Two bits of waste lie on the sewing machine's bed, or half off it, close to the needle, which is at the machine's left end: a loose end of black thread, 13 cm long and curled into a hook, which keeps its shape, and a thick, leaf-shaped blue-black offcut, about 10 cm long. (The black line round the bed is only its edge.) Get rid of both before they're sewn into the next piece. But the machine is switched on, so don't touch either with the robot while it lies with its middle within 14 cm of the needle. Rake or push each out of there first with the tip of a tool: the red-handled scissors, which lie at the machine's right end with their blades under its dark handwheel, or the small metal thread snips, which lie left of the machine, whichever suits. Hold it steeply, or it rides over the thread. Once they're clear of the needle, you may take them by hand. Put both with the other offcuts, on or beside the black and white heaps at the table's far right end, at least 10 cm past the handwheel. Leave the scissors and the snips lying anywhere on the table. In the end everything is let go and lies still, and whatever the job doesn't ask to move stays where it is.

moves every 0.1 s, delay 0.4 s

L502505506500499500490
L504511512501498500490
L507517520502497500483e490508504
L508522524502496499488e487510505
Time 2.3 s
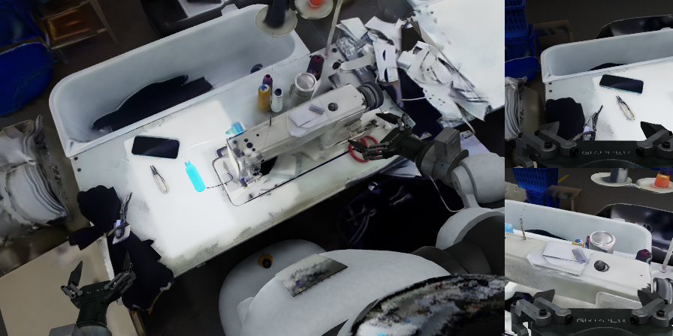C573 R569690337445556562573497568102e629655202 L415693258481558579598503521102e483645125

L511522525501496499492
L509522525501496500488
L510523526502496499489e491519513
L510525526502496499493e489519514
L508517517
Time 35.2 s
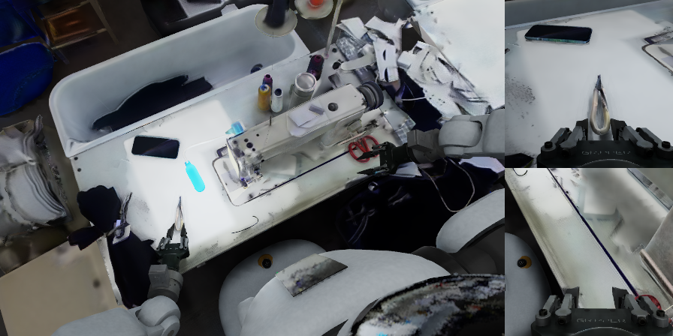C573 R579738323446584502504500600042e654596293 L443751283497559580600500504029e396630205

R462498484500491501494 L497501498499499500514
R475497493501496501500 L499501500499500500505
R476498493501496501495
R472500488501492500500
R462498484500491501500e497550482 Le501503489
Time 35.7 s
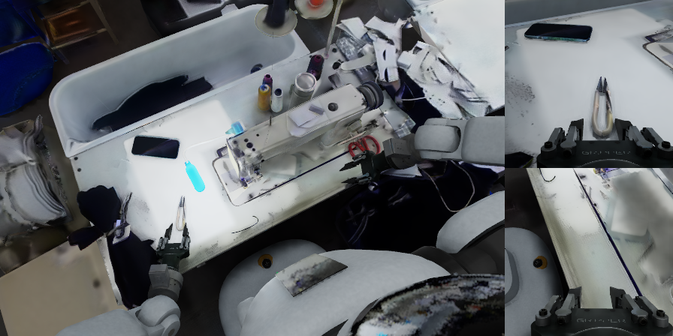C573 R566739315448585494490501600035e657607287 L443752283497559580600500504043e396632202

R476498491500495501500e497532488 Le501503487
R474497493500496501495 L498492495
R472500489501492499500 L498484492
R462499482500491501500 L498481490
R477499490500495501500 L500489495
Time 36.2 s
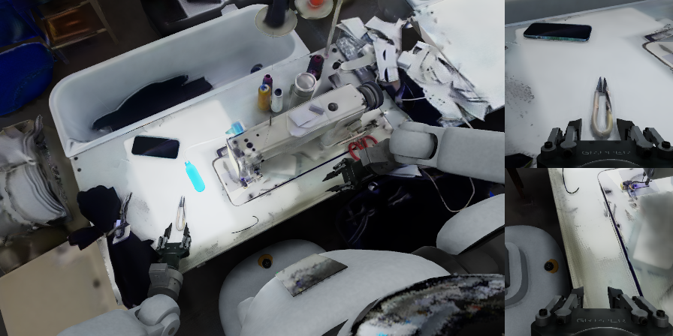C573 R553740308450586488478501598030e657625281 L443752283497560580600500503045e396631200

R478499491500496501500 L500483493e500489476
R474502487500494499500 L497472488e500480465
R465502481500493500500 L496467485
R477500489500496500500 L500478492
R477501488500498500500 L500478494
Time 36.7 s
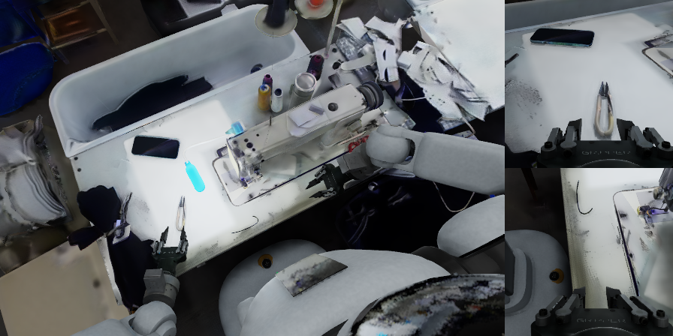C573 R541740303452586483467501595026e652640280 L442746279497560580600500503045e395626193

R473505487 L497473489
R465504479500497500500 L496468486
R479502488 L499480493
R478502489e484521495 L500487497
R475506487501499499500e478526493 L498486495
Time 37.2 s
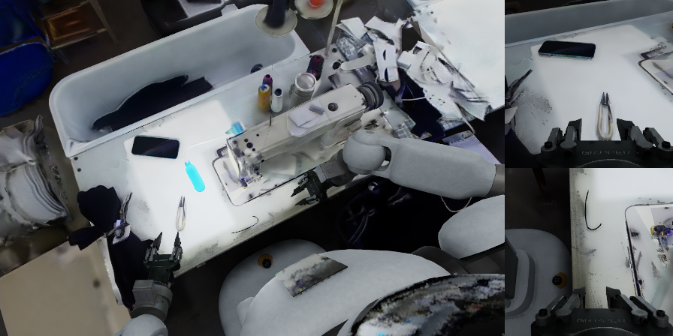C573 R529742297456587480461501592026e645652281 L440733273497560580600500504045e396616180

R466505480 L496484494
R479502488 L498490498
R483503490500499500500 L498495501
R482505491 L498498501
R478503487499499499500e479519493 L498499501
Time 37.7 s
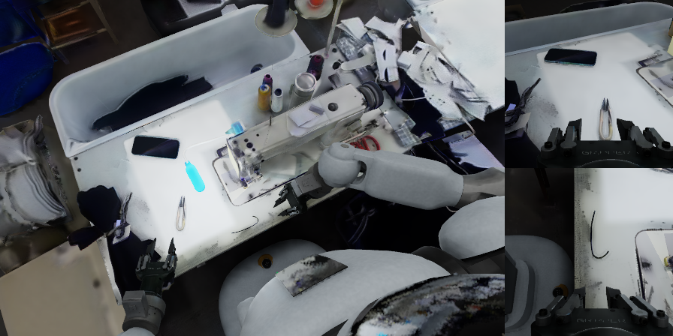C573 R516745289457588480458501591026e635664280 L440724269497560580600499504045e398607170

R483503491e481518491 L498499501
R485502493 L498499501
R492503495500500500500
R494502496
R493501497e491510489
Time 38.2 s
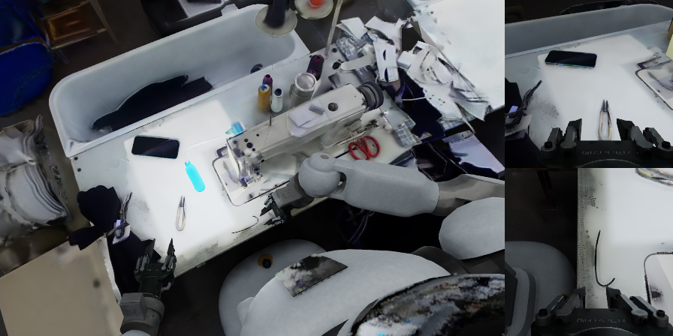C573 R506747283459589479457501590026e626672279 L440722269497560580600499504045e399605168

R493501497e490511486
R493501495500500500500
R495502498
R495501497e491508488
R495501498e491509484
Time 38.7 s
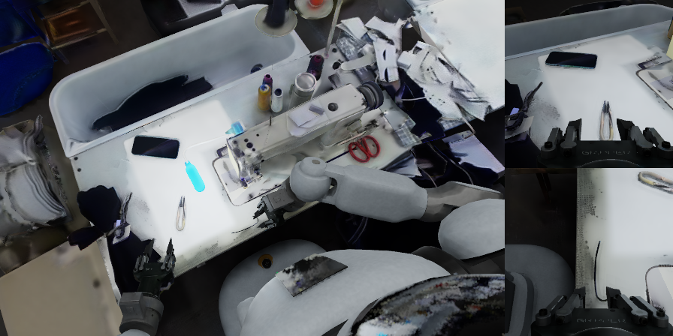C573 R502748281459589479456501590026e621676275 L439722269497560580600500503045e399605168

R496500497
hold
hold
hold
R499502500
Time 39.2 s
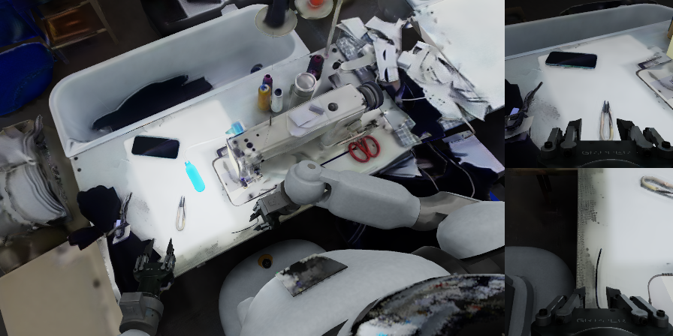C573 R499748280459589480456501590026e617680270 L439722269497560580600500503045e399605168

R498504500
R497505500
R497505500e491509481
R496505500e489510476
R496504497
R497505500499502500500
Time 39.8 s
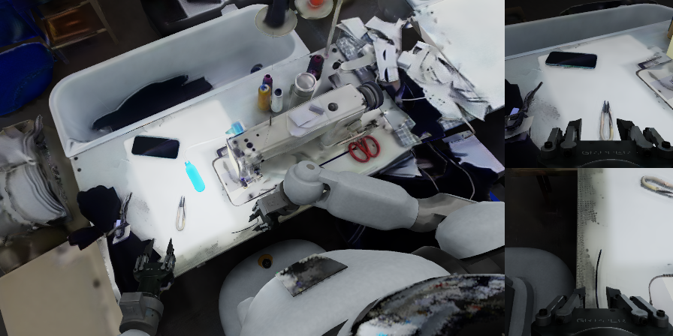C573 R499749280459589479456501590026e616681269 L439722269497560580600500503045e399605168

R497506500
R497505501e491506482
R498504500e491506480
R498503498
R500504500
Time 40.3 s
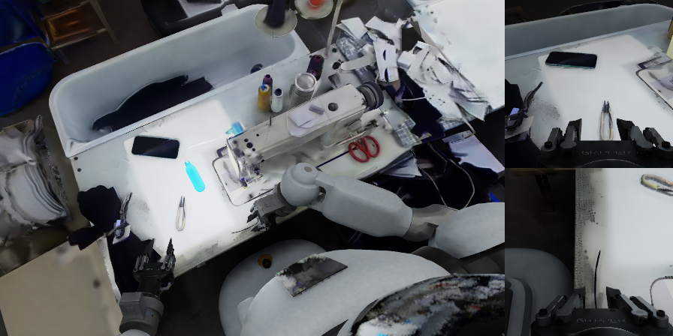C573 R497752279459589479457501590026e613684263 L439722269497560580600500503045e399605168

R500504501
R500504501e495503486
R500504501e494503483
R500500500500500500500
R500500500
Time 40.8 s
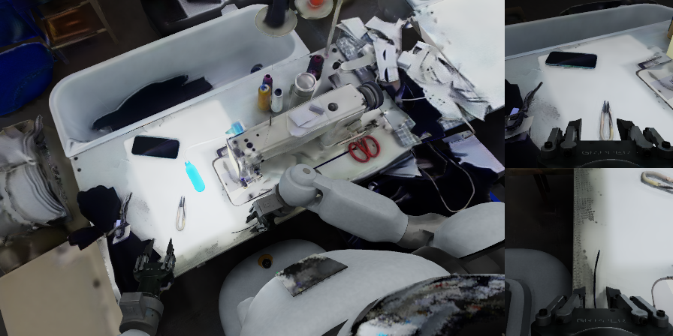C573 R496754279459589479457501590026e610685258 L439722269497560580600500503045e399605168

hold
hold
R500501500500500500488
R500502500500500500488
R500502500500500500486
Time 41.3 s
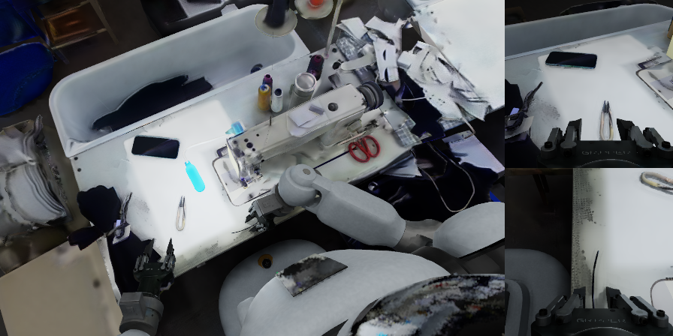C573 R496754280459589480457501590025e608686254 L439722269497560580600500503045e399605168

R500502501500500500492
R500502501500501500487
R501502501500501500489e497501492
R501502500500500500490e498501493
R502502500500500500490
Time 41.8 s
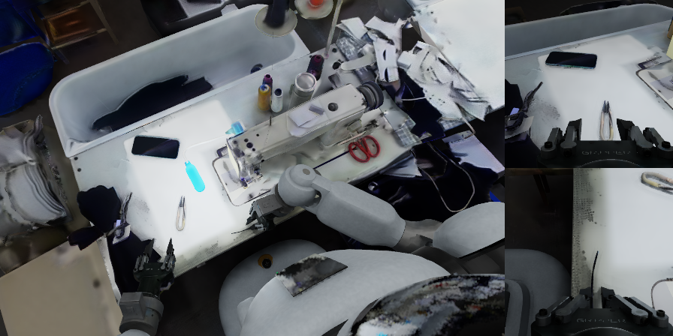C573 R496754279459589479457501590012e608686254 L439722269497560580600500503045e399605168

R502496500
R502490500
R501477500
R499466500
R497476501
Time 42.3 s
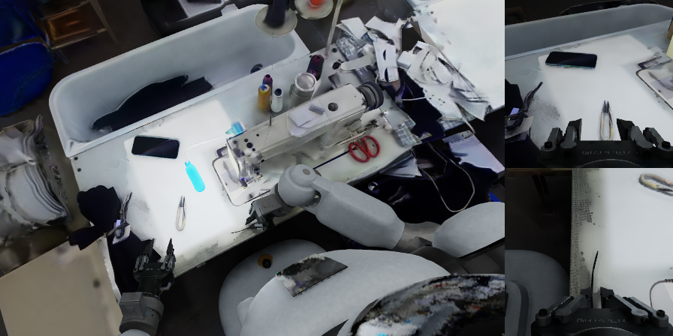C573 R495754280458589480457501590011e607687253 L439722269497560580600500503045e399605168

R497490501
R499498500
hold
R499498500
hold
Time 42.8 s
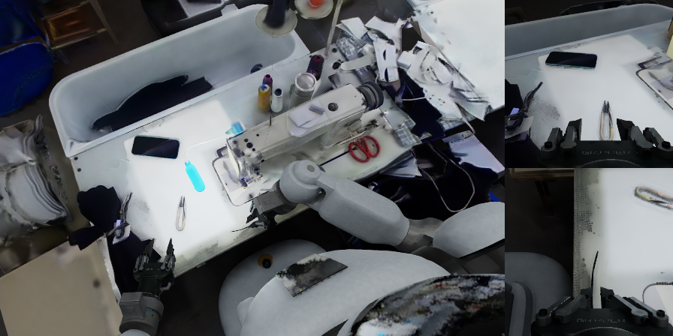C573 R496745280459589480457501590011e608686255 L439722269497560580600500503045e399605168

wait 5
R509500504
R518501508500501500490
R529503512
R533502514500502499490
R535502517
R521502510
R521502511500502500490
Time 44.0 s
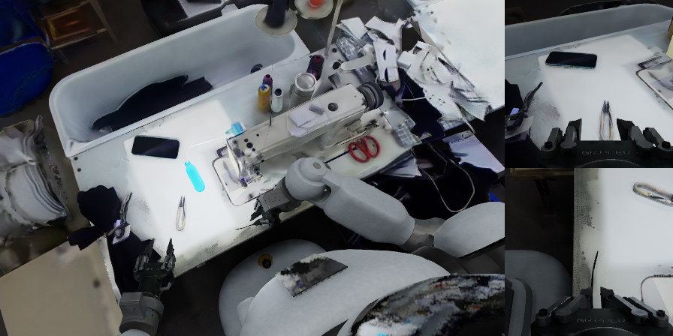C573 R500744282458589480457500590011e611685255 L439722269497560580600500503045e399605168

R527501512
R535503518500503499490
R523503512
R523502512500503500490e519487503
R528501515500503500490e524483504
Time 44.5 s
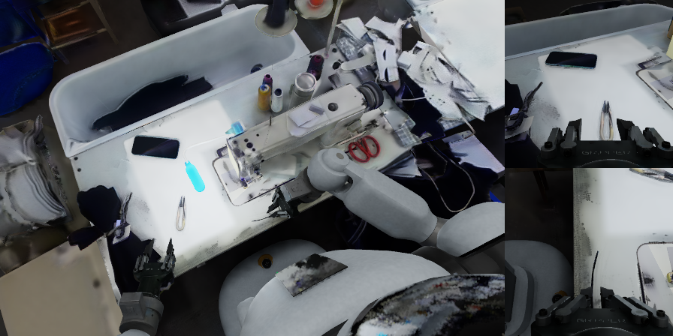C573 R513745288458588480459501591011e621680254 L439722269497560580600500503045e399605168

R536504521501504498490
R522503513500503499490
R523503512500503499490
R527502516500503500490e519483503
R534503521500504499490e522480505
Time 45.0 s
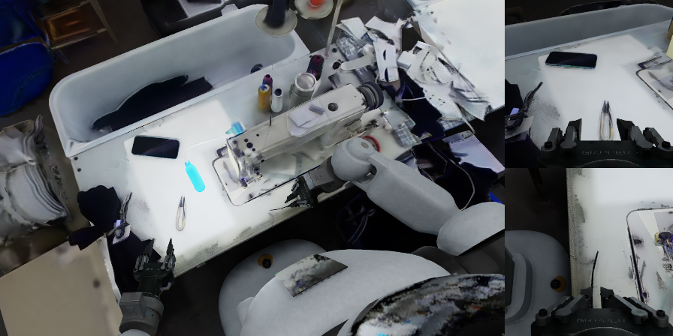C573 R527745296457589483463500593011e631674254 L439722269497560580600500503045e399605168

R525503514500503499490
R523503512500503499490
R528502515499503500490
R534502521500504499490e517482504
R524503514500503499490e513485505
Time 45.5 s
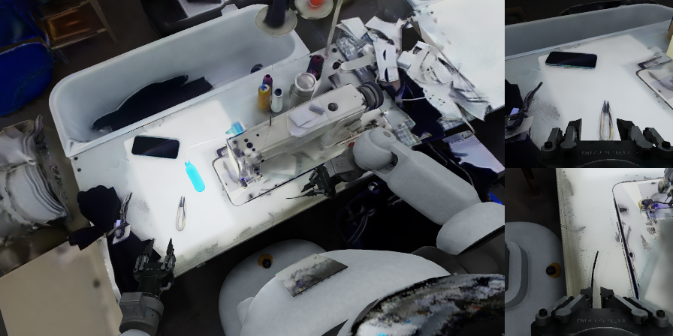C573 R539745304456589485468500595011e638667254 L439722269497560580600500503045e399605168

R524503512500503499490
R528502514500504500490
R535502519500505499490
R524502513499504499490
R524502512500504499490
